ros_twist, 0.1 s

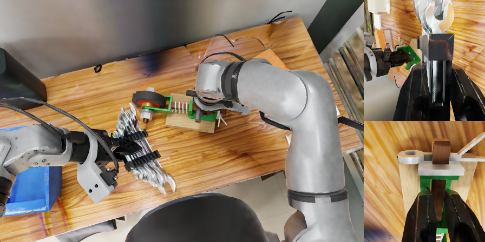R 307 -101 47, 6 1 -100, -91 40 -6, 12. L 231 72 136, -10 -71 -70, -13 70 -70, 19. Camera 87 15 698, 30 -8 -95, -27 -96 0

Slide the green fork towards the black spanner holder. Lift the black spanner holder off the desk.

right_twist: {linear: {x: -0.056, y: 0.017, z: 0.003}, angular: {x: 0.04, y: 0.04, z: -0.37}}
right_gripper: {position: 0.000}
left_twist: {linear: {x: -0.001, y: 0.030, z: 0.011}, angular: {x: -0.32, y: -0.14, z: -0.06}}
left_gripper: {position: 0.000}
